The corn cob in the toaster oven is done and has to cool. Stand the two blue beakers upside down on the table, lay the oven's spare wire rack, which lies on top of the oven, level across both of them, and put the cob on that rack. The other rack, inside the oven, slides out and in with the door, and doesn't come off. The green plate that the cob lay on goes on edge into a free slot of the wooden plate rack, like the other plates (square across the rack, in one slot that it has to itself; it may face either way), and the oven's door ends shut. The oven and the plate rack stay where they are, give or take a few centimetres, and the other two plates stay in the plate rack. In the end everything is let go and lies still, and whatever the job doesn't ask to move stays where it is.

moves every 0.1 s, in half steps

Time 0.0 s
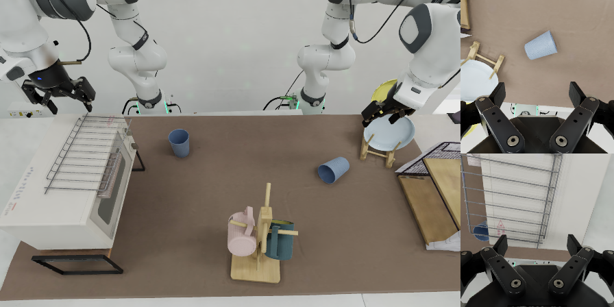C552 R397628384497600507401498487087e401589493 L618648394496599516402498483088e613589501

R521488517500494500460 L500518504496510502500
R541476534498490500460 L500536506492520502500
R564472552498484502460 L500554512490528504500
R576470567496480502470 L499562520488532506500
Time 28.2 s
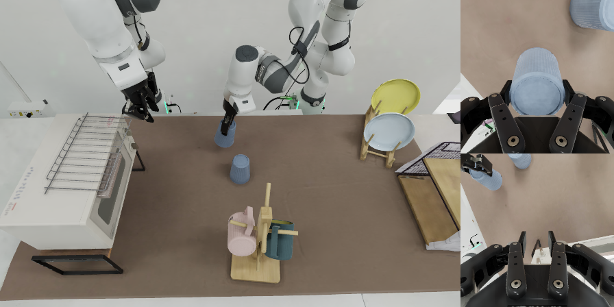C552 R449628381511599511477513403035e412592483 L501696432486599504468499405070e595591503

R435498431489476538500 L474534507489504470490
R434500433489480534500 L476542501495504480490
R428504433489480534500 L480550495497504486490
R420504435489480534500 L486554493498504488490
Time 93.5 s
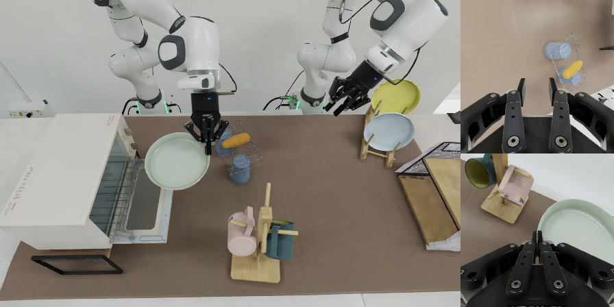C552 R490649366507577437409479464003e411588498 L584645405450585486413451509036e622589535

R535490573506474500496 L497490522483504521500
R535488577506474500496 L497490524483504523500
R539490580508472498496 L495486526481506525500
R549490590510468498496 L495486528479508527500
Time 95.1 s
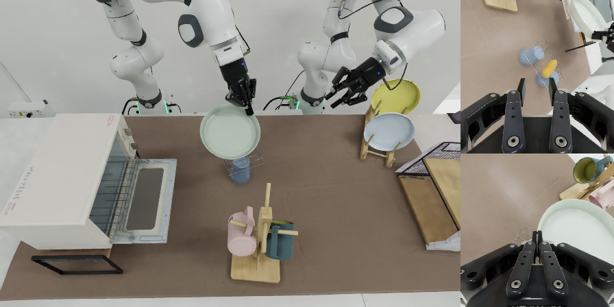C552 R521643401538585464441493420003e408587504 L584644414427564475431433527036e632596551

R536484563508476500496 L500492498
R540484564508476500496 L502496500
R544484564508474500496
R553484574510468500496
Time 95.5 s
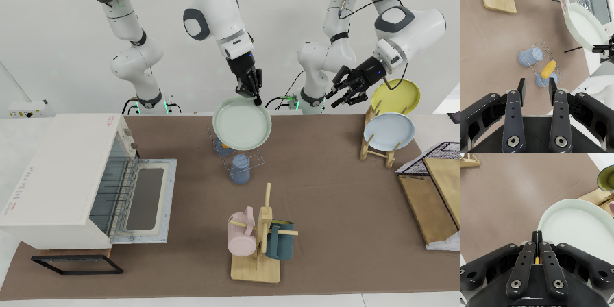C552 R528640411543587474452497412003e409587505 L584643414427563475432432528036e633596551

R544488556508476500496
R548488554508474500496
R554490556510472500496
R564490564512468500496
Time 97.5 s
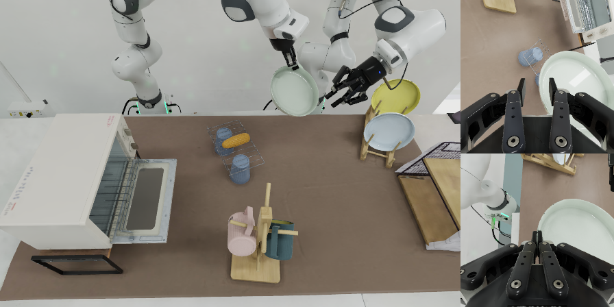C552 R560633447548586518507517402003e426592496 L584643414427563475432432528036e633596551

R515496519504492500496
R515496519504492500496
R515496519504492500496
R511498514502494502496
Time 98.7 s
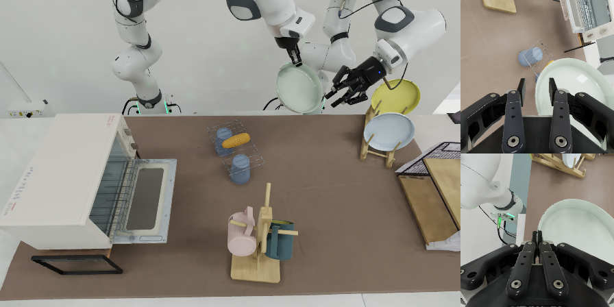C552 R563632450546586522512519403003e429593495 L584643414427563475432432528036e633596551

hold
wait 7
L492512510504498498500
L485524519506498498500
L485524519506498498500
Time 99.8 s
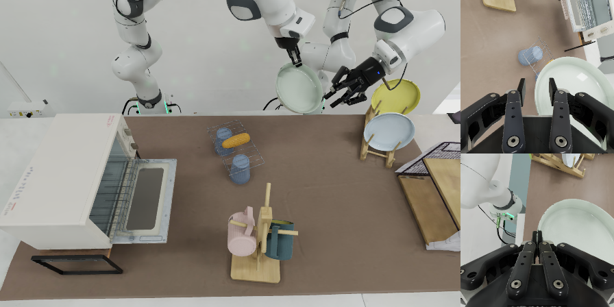C552 R563632450546586522512518402003e429593494 L584643414427564476432432528036e632596551

L483530523506498498500
L483530525506496500500
L483530525504494500500
L485524521502494500500
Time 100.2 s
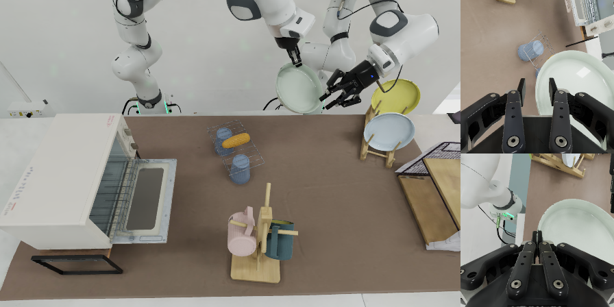C552 R563632450546586522512518402003e429593494 L581648417427565479432432527036e632596551

L487518520500492502500
L487514520500492502500
L489512522500492502500
L489512524498492502500
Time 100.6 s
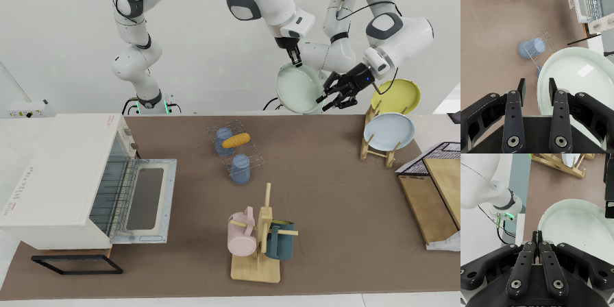C552 R563632450546586522512518402003e429593494 L579651418428566480431433527036e632596551

L489510524498492504500
L489508524498492504500
L491506520498492504500
L493502516498492504500
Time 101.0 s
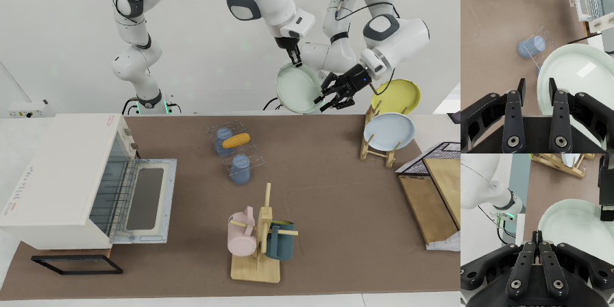C552 R563632450546586522512519402003e429593494 L578652419428566480431432527036e632596552

L495500514498492504464
L497498514498492502464
L497498514498492502465
L498498512498492502481
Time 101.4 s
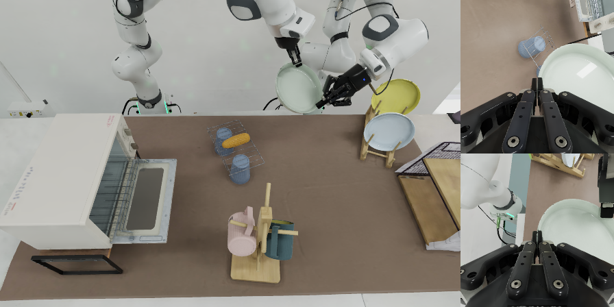C552 R563632450546586522512519402003e429593494 L578652419428566479431433526004e632597552

L497498514498494504500
L498498512
L498498508
R498500494 L496498506
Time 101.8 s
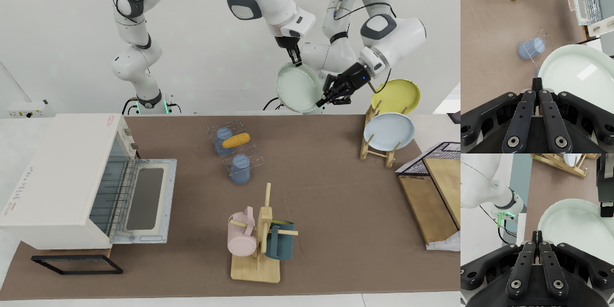C552 R563633451546586523513519403003e429593495 L579652420427564476431432525003e632598556

R498500492 L494498502
R498500490 L494498502
R498500490 L494498502
R498500490 L494498502
R498500490 L494498502
R498500490 L494498502
R498500492 L494498502
R498500492 L494498502
R498500492 L494498502
R498500492 L494498502
R498500492 L494498502
R498502492 L496498502
R498502492500502498532 L496498502
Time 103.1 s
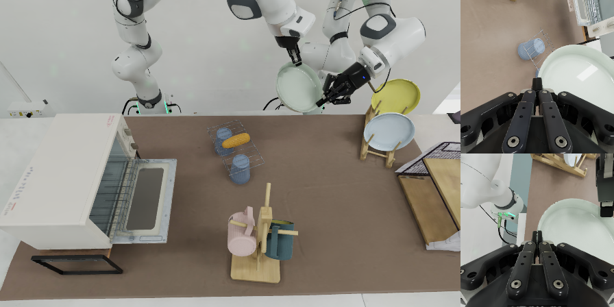C552 R563632451546586523513519403003e429593495 L578652421427564476431432525003e632599556

R498502492500502498532 L496500502
R498502492500502498532 L496500502
R498504498500500500520 L498498500
R500504506500498500507 L504496496
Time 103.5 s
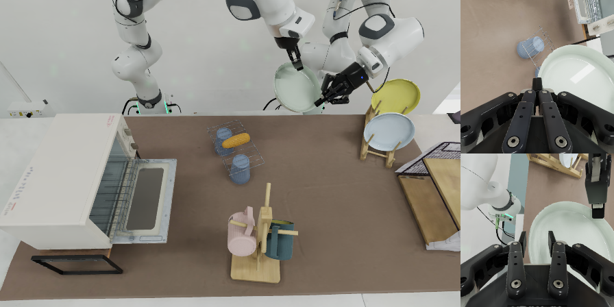C552 R563632449547586521511518402035e429593494 L577652421427565477431432525003e632599556

R500504510 L504496496
R500504510 L504496494
R500504510 L504496494
R500504510 L504496494
R500504506 L504496496
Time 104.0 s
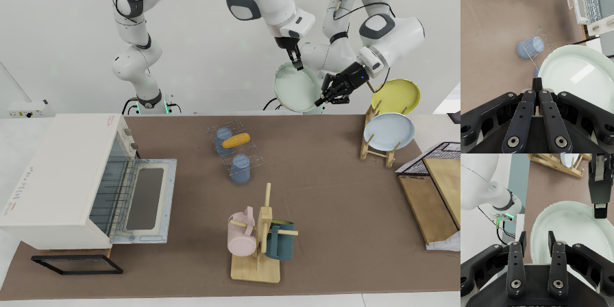C552 R563632450547586522511518402035e429593495 L577652421427564477431432525003e632599556

R498502504 L502498496
hold
R506474496
R514448491 L500502498
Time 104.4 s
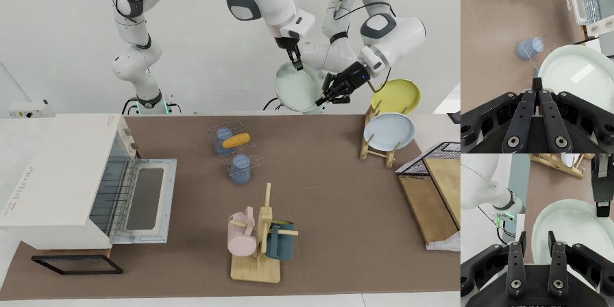C552 R563633450546586522512518402035e429593495 L578652421427564476432431525003e632599556

R489434486498496508464 L500504498
R461430482495494518464 L500504498
R463448479495498518465 L500504498
R451476472495500522481 L498504498
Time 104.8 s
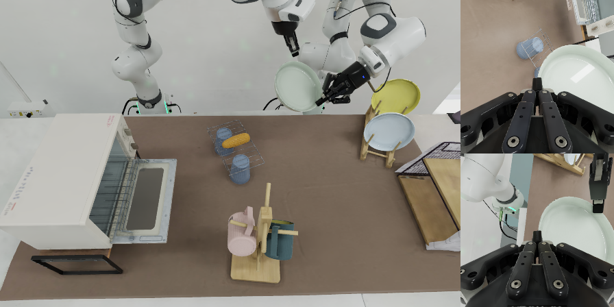C552 R558622451542589521515516402001e429593494 L578652421427564477432431525003e632599556

R439502472493500524500 L498502498
R423518471493498530500 L500502498
R439514478493498522500
R429510477493498522500 L518486503502500492498
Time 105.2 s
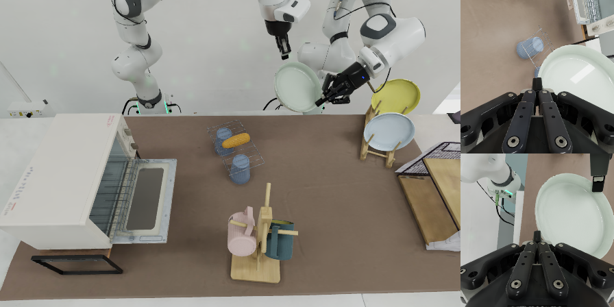C552 R549625448531593519514515402000e428593494 L578652421427564477432431525003e632599556

R419510475491496524500 L536472507506498488498
R401514474489494530500 L552460512511498482498
R421512479491494522500 L550468510509496484498
R419516477491494524500 L562464512511494480498
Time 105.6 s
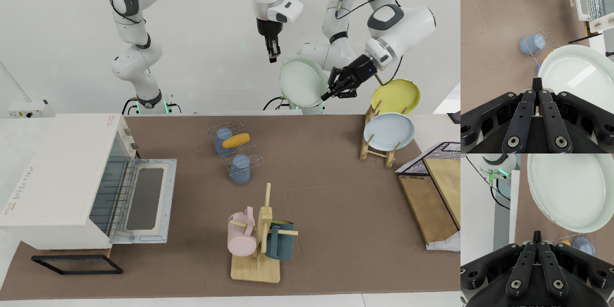C552 R539626446520597515514512402000e427592495 L582646422430568480429434524002e631598556

R413522473491494526500 L571464515515494477498
R401528468489492530500 L583456519517494473498
R419522473491494524500 L570464513513494476498
R419522469491492524500 L572464511515494475498
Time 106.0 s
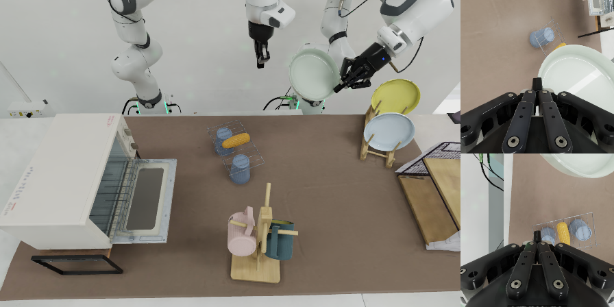C552 R529630442509599511515510402000e425592496 L591640425436575483423440520002e629598556

R415524465491492526500 L578468513517492473498
R405530460491492530500 L587464517519492469498
R423524467493494524500 L572470513515492475498
R423526463493494524500 L576470513515492475498
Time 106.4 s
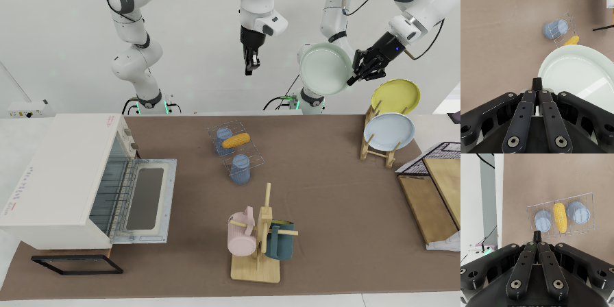C552 R518634437496600507518507402000e424591496 L602634428447584488416448515002e627596554

R420528459491492526500 L581472515517494473498
R412532453489492530500 L593470520519494469498
R427524461493494524500 L577474515515494475498
R430526457493494526500 L579476515517492473498
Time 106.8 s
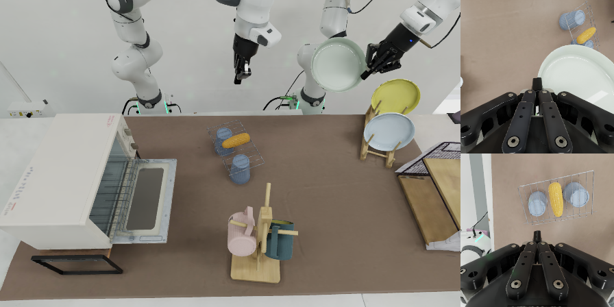C552 R509639432484599502520505402000e423591496 L612630431457590494410458512002e626594550

R426528451491494528500 L585478517519492471498
R420534441489492530500 L597478522521492467498
R438528456493494524500 L577480515515492475498
R440530452493494524500 L579484515515492473498
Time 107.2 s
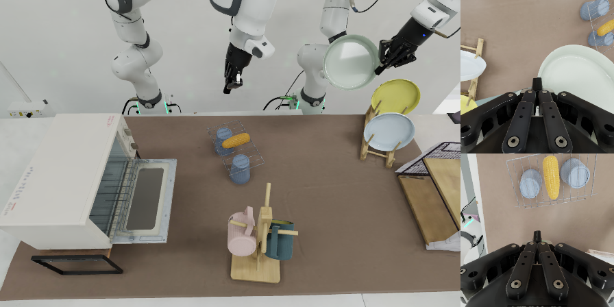C552 R500644425472596497522503403000e423591495 L624628433469595501405469507002e624592545

R440532444493494526500 L583488519517492471498
R437538432491492530500 L597490524519494467498
R452532444493494524500 L575490519515494475498
R456536438493494524500 L579494517515496475498
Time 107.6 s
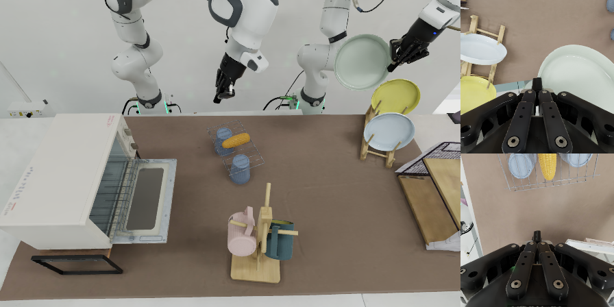C552 R492649418461592492525502403000e423591495 L634627436481598508402481502002e623591541

R459540430493494524500 L585500521515498473498
R455544418491494528500 L599504526519498469498
R467536433493494522500 L577502521515498475498
R469538429493494522500 L579506521515498475498
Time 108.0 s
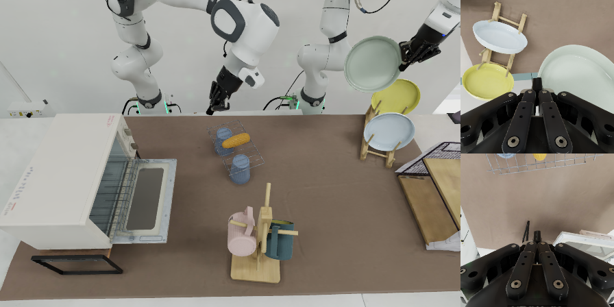C552 R486654411452587488527501404000e425592492 L645628438492599515400492500002e622590538

R469540425493494524500 L585510523515498473498
R463544415491494526500 L599514530519498469498
R471536431493494520500 L577510525515500477498
R473538427493494520500 L577516525515500477498
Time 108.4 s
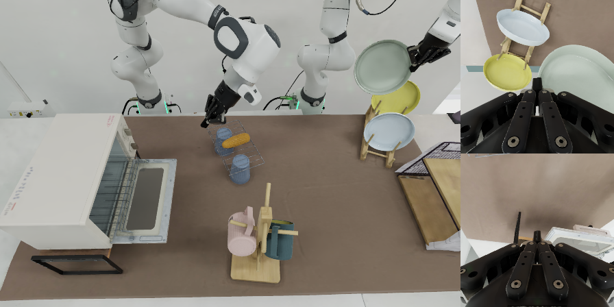C552 R481661401443580483530500404000e429595489 L657630441504597522400505498002e621589535

R473538423493494522500 L581522527517500475498
R469540415491494526500 L593530532519500471498
R477534427493496520500 L573528527515500477498
R479538423493496522500 L575536525515500477498
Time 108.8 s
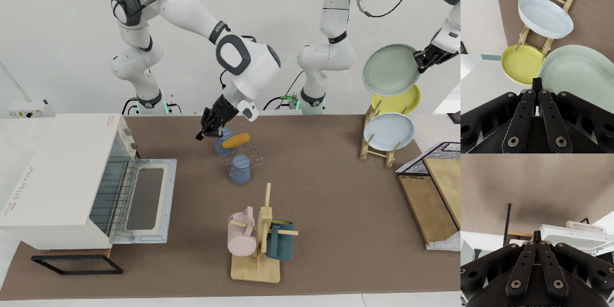C552 R477666393436574478532500405000e432597485 L667633444515594531401516498002e621589533

R481538419493496522500 L579542525513500472498
R479540409491494524500 L591548527515500471498
R487532421493496520500 L571540523513502476498
R489534418493496520500 L571544525513502476498
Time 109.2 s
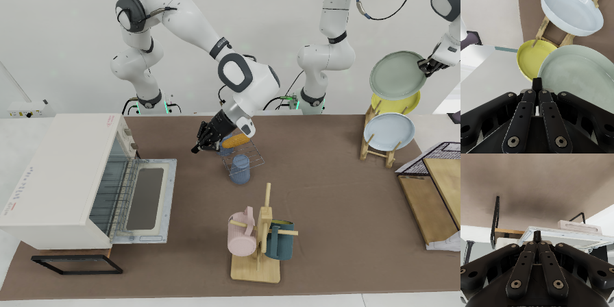C552 R473673384430567474535500406000e436601481 L678639447525589538404528498002e620588531

R491534412493496520500 L575548525513502474498
R492536406493496522500 L581552525513500472498
R493530416493498518500 L567546523511500478498
R498518436495498514500 L559544520511500480498
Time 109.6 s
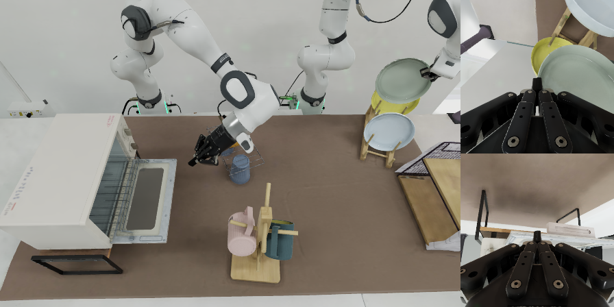C552 R471678376426560471537500407000e440605477 L686645449533584543407536501002e620588530

R504504454498500508500 L551538518509500480498
R505494468 L545534516507500480498
R505488474 L541530516505498482498
R503488476 L536526513505498484498
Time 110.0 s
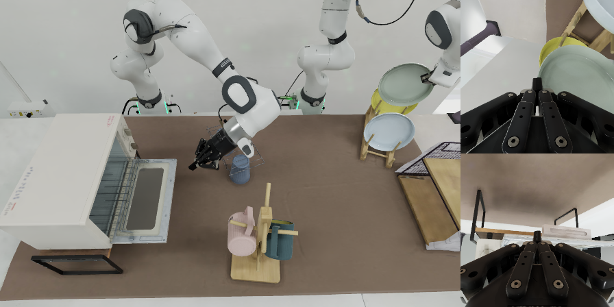C552 R472680373425559470537500407000e441607475 L693650451538580547409542502002e620588528

R501490478 L532520513503500486498
R499494480 L530518511502500488498
R499498486 L528516511502500488498
R500500492 L528516511502500488498
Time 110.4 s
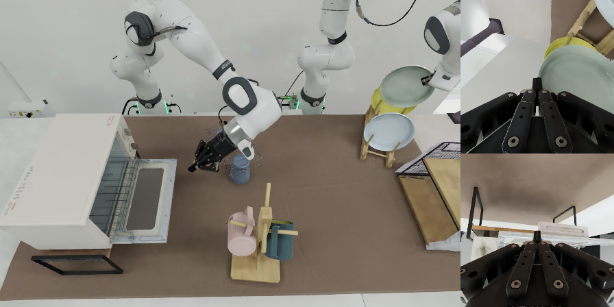C552 R472679370424558470537500407000e442609473 L695652452540578549410544503002e620588527

L528516509502500488498
L524514509500500488498
R500496504 L518510507500500490498
R500496504 L514508507500500492498
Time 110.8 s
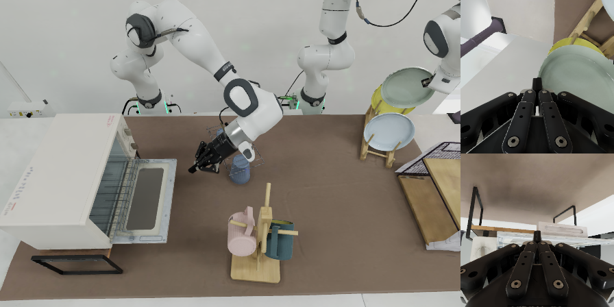C552 R472679370424557470536500407000e443610473 L697653452541576550411546503002e620588526

R500496504 L512504506498500492498
R500498504 L512504506498502492498
R500498504 L512504506498502492498
R500498504 L510504506500502494498
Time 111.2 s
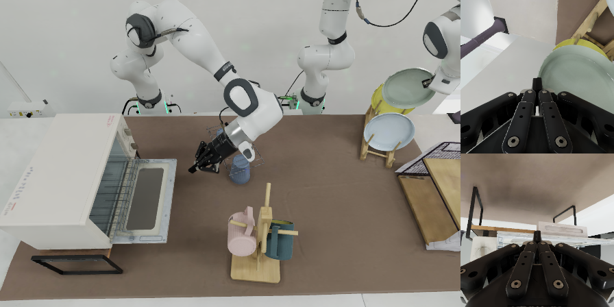C552 R472679370424557470536500407000e443610473 L698654452543576550412548503002e620588526

R500498504 L504502506
R500498504 L498498504
R498498504 L496496502
R498498504 L496496502
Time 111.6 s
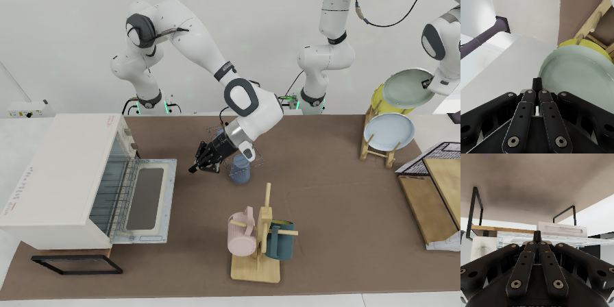C552 R472679370424557470536500407000e443610473 L699654453544575550413549504002e620588526

R498498504 L498496502
R498498504 L498498504
R498498504
R498500504
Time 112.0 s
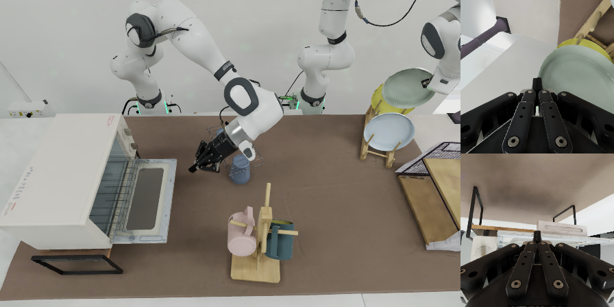C552 R472678370424557470536500407000e443610473 L699654453544575549413549503002e620588527

R498502502
R498502502
R498504502
hold
hold
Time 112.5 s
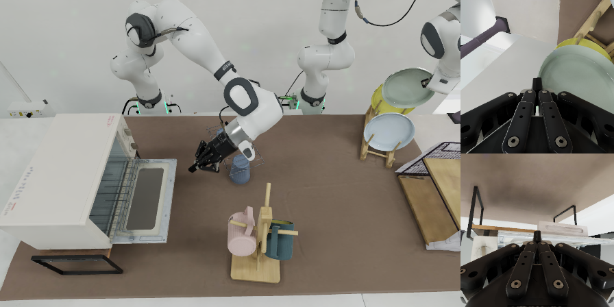C552 R472679370424557470536501407000e443609473 L698654453544575549413549503002e620588528

hold
hold
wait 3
R488526500 L500524500496502504498
R476552499 L500548504494506506498
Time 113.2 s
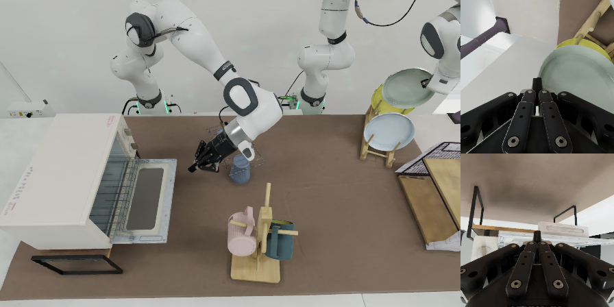C552 R471680371423557470537501407000e443609473 L698655453544575549413549504002e620588528

R456570496 L500568504492506506498
R438576496 L500580510492504506498
R442558494 L498564510492502506498
R430522495 L498562510492502504498
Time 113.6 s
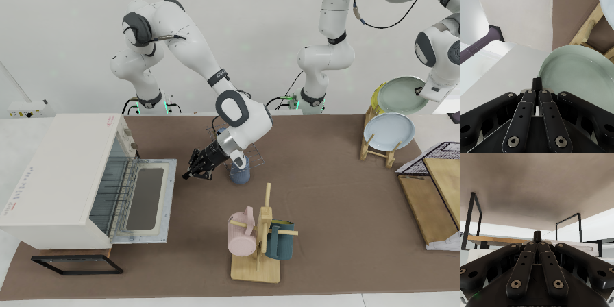C552 R464690370423557471537503407000e440608473 L699665453544577546412547505002e620588528

R424490497494502498500 L498564508492500504498
R440448498494502496500 L500564508490500504498
R458422498494502496500 L502564510490498504498
R480426499496500496500 L502548508490498502498
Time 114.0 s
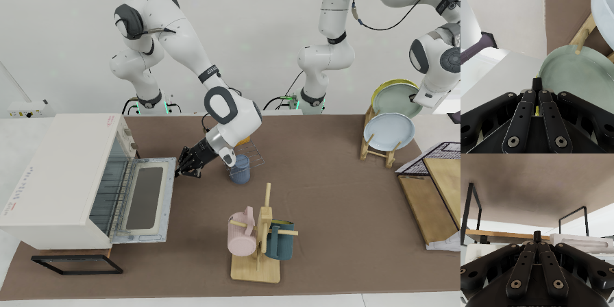C552 R457686370423557471537501407000e436604475 L698674453543579543411545505002e620588529

R480420499 L502542510490498502498
R474416499 L504538510490498502498
R474430497 L504528508492498502498
R462426497 L504526510492498502498
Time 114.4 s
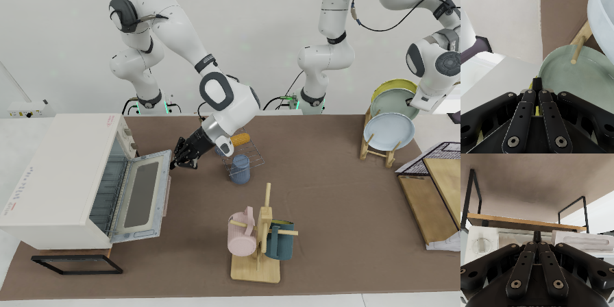C552 R455675371425558469538500407000e432600478 L699680454542581541411545503003e621588529

R454422494 L504524510492498502498
R456434494 L504520510492498502498
R444432494 L504514510494498502498
R436432496 L504508508
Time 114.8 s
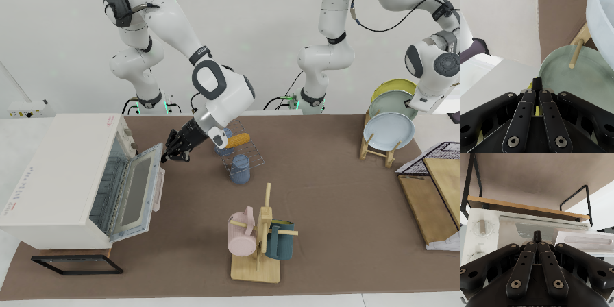C552 R449664370424558470537500407000e427597481 L699683454541582539410544502003e621588530

R442444496 L504506508
R430446497 L504504508
R422448497 L504504508
R432460497 L504504508
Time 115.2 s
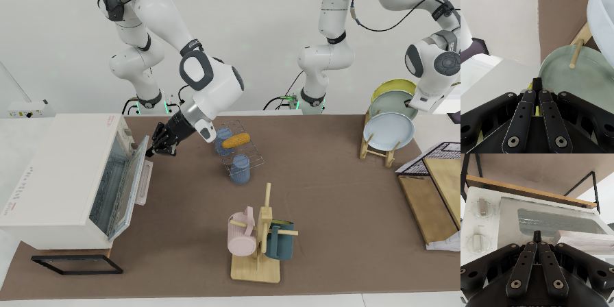C552 R442657370424558470537500407000e423594484 L699683454541583539410544501003e621588530

R430466495 L502504506
R432472495 L502504504
R434480493 L502504502
R436484494
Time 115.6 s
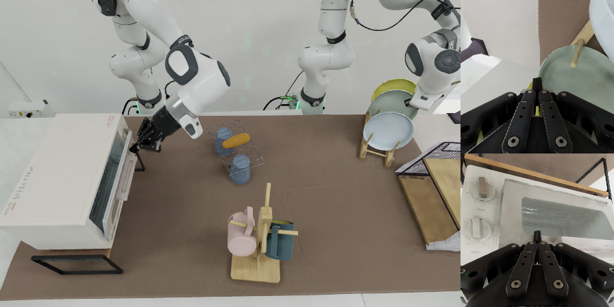C552 R432653370423557471536501407000e418592488 L699683455540583538410544500003e621589532

R440488492
R444488492
R460492492
R476492493
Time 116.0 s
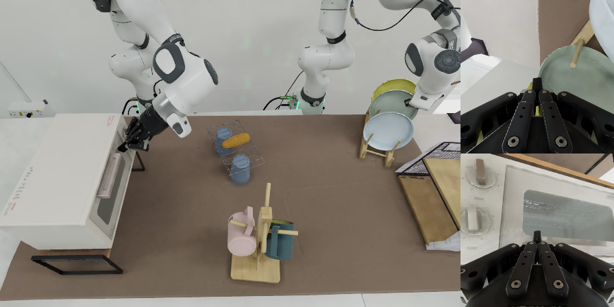C552 R423652370423557471536501407000e414590490 L699683455540583537410544500003e621589532

R504480494
R526466493
R548448492498498500540
R566430493498500500540
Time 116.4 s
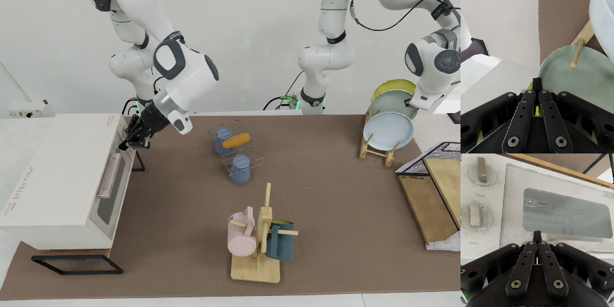C552 R425650370424558470537500407001e414590491 L699683455540583537410544500003e621589532

R560436492500502500540
R564434490500502500540
R563442486502504500540
R563448484504506500540
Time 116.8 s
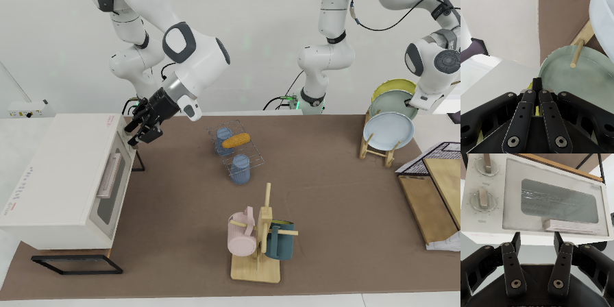C552 R433638372424557467539499408058e416590491 L699683455540583537410544500003e621589532

R551466484504506500535
R547474484504506500522
R543478484504506498509
R539478487504506498500
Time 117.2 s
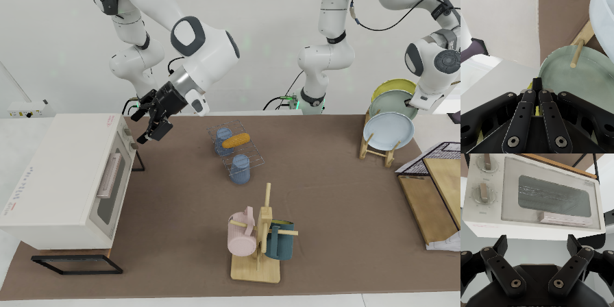C552 R438634371424556467539499408087e419591489 L699683455540583537410544500003e621589532

R539478487504504498500
R534482489504504498500
R532486491504504498500
R530488491504504498500
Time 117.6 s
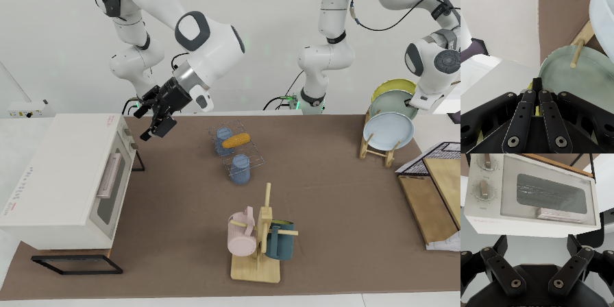C552 R441630371424556467539499408087e420592488 L699683455540583537410544500003e621589532

R530488491504504498500
R530488491504506498500
R526492491504506498500
R522496489504504498500
